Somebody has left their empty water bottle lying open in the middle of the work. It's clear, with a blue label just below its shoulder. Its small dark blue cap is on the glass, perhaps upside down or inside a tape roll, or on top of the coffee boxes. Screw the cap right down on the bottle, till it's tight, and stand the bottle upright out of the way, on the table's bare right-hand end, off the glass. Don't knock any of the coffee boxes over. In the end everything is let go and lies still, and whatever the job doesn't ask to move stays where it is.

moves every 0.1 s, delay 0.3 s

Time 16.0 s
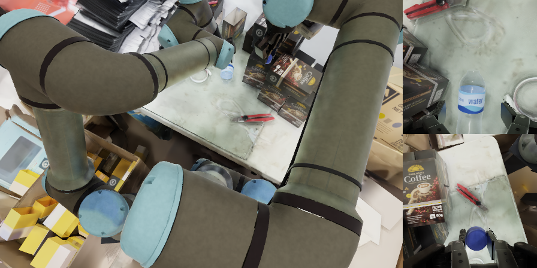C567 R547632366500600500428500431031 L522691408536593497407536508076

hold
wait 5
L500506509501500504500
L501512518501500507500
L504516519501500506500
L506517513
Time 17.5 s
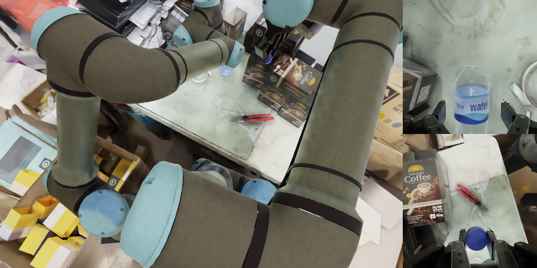C567 R547631366500600500428500431031 L526703415528596496405529512076

L503510498
L502505499500500500460
L500503499500500500460
L500501499500500500460
L500501499500500500460
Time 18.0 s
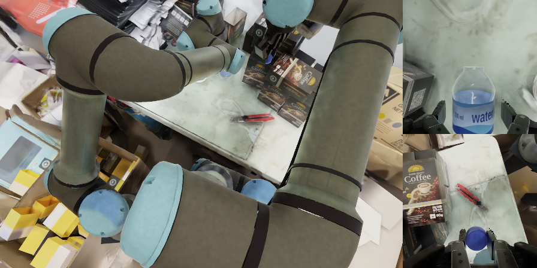C567 R547631366500600500428500431031 L528709415528596496405529512076

L500500500500500500460
L500500499500500500460
L500500499500500500460
hold
hold
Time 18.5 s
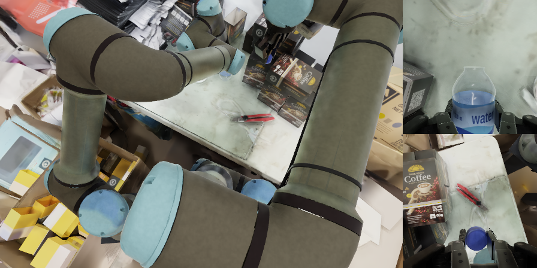C567 R547631366500600500428500431031 L528710415528596496405529512052

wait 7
L498494500
L497487500
L493475500
L491468500
L490462500501491496490
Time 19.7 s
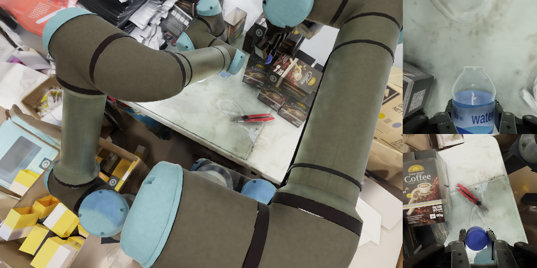C567 R547631366500600500428500431031 L528708415528596496405529512052

L491463500502482493490
L491464499501468486490
L490464497500460481490
L488466492498455475490
L488466489497456473490
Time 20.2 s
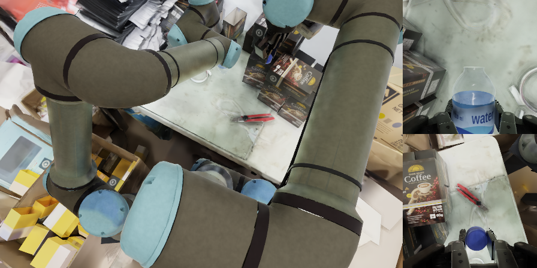C567 R547631366500600500428500431031 L525694414534594502406534498052

R492500503 L487470484494458470490
R485501506 L487472480492460468490
R471502511 L485477475489463466490
R465503514 L486479473488466464490
R459503515 L486483471487469462490
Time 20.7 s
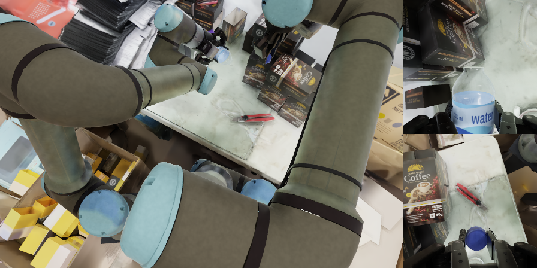C567 R546631366500600500428500431031 L520679410558575531448564443052

R460503515 L486485470487471460490
R459504515 L486488470485475458490
R459504516 L486487469484478456490
R459507515 L486487469484482455490
R460510515 L486487469484485454490
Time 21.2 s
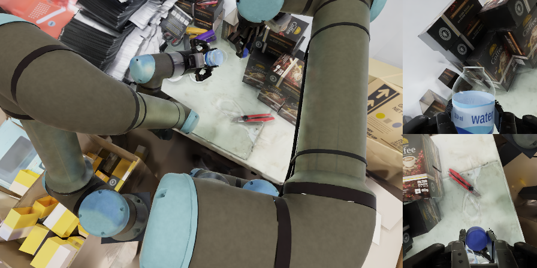C567 R529632372500600500428500431031 L513669397572542555524559423052

R463518513 L488491475487490462490
R467524512 L491494480490494470490
R476525508 L496498490495498485490
R483522506 L499500496497499494490
R492513502
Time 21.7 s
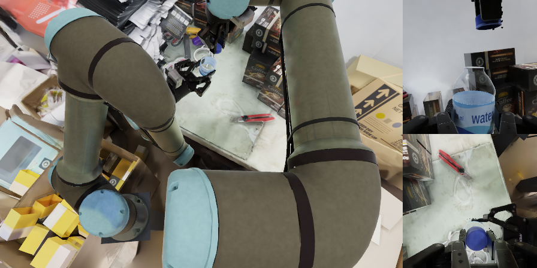C567 R511637378500600500428500431031 L508662383573505568568509427052

R496506501
R500502499
hold
hold
hold
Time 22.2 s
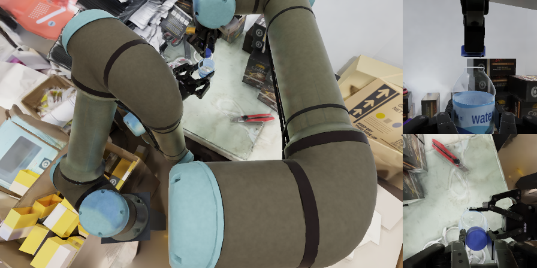C567 R505643380500600500428500431031 L507662382572501569569500428052

hold
R501502500
R502504501
R503506501
R502506501
R501506501
R501506501
R501506500
R500504500
R500503500
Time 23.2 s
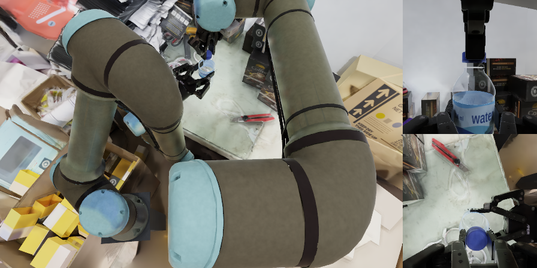C567 R506646380500600500428500431031 L507662382572501569569500428052

R500502500
R500503500
R500502500
R500502500
R500502499499503500490
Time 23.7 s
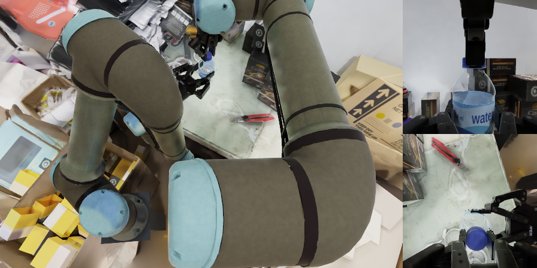C567 R506647380500600500428500431031 L507662382572501569569500428052

R500502499499506500490
R500502499499513500490
R500502500500518500490
R500502500500522500490
R500502500500521500490
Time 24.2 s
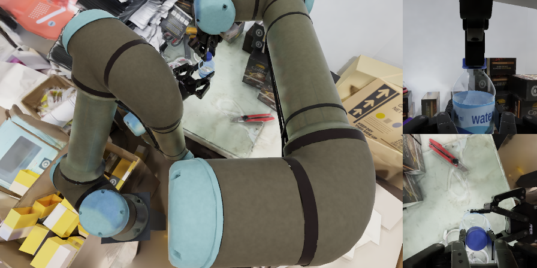C567 R506647380500600500424500435031 L507662382572501569569500428052

R499501499499521500490
R499501499499521500490
R499502499499521500490
R500502499499521500490
R500502499499521500490
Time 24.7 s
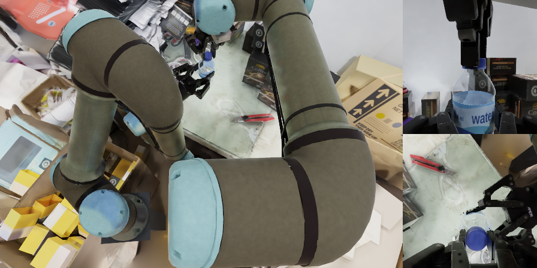C567 R506647380500600500407500463031 L507662382572501570570500428052

R500502499499521500490
R499502499500521500490
R499502499500521500490
R499502500500521500490
R499501499499521501490
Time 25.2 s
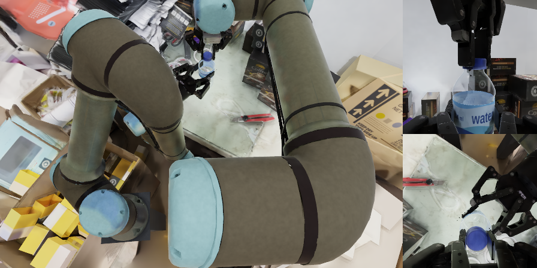C567 R506647380500600500400500495031 L507662382572501569569500428052

R499501499499521501490
R500501499499521501490
R500502500499521500490
R500502500499521500490
R500501500500521500490
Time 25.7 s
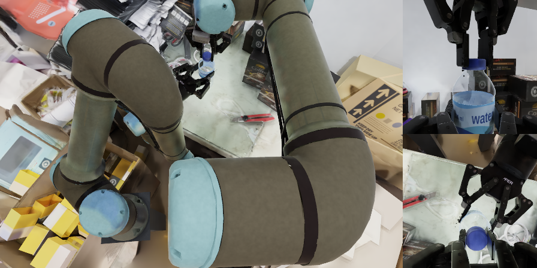C567 R506647380499600500404499529031 L507662382572501569569500428052

R500501500500521500490
R500501500500521500490
R500501500500521500490
R500501500500521500490
R500502500500521500490
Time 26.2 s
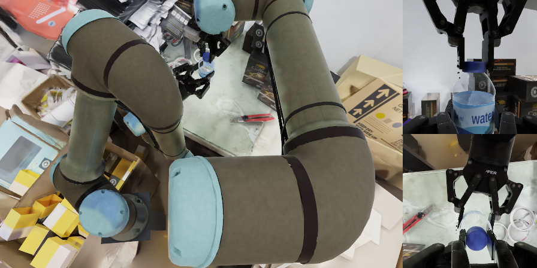C567 R506648380499600500419499559031 L507662382572501569569500428052

R500502500500521500490
R500503500500521500490
R500503499500521500490
R500502499499521500490
R500502499499521500490
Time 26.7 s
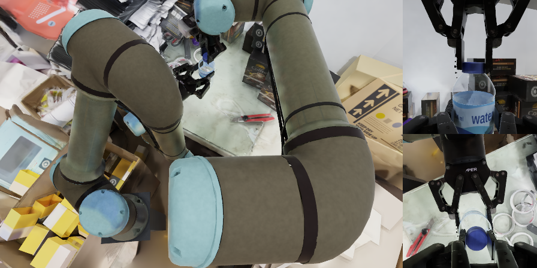C567 R506649380499600500443499582031 L507662382572501569569500428052

R500501499499522501490
R500502499500522501490
R500502499500521500490
R500502499499521500490
R500502499499521500490
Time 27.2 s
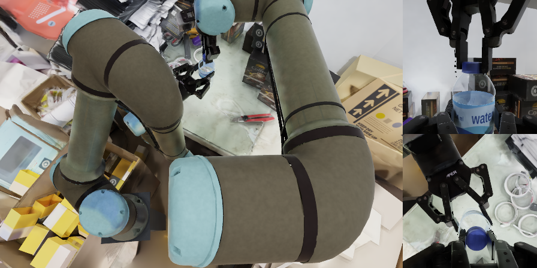C567 R506649380499600501474499596031 L507662382572501569569500428052

R500500500500500500490
R500500500500500500490
R500499500
R500498499500506500490
R500498499
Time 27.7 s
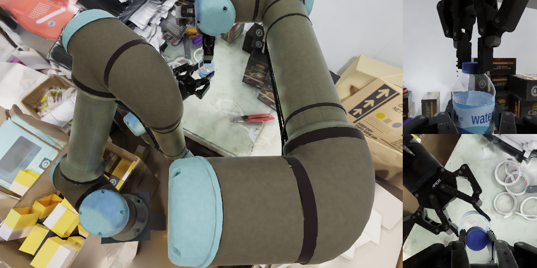C567 R506649380499600501495499600031 L507662382572501570570500428052

hold
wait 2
R500499500500506500490
R500500500500512500490
R500501500500518501490
R500501500500520501490
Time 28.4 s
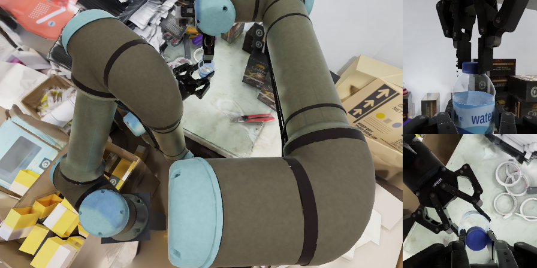C567 R506648380499600501498499600031 L507662382572501569569500428052

R500502500499522501490
R500502500499522500490
R500502500499522500490
R500501500500522500490
R500501500500522500490
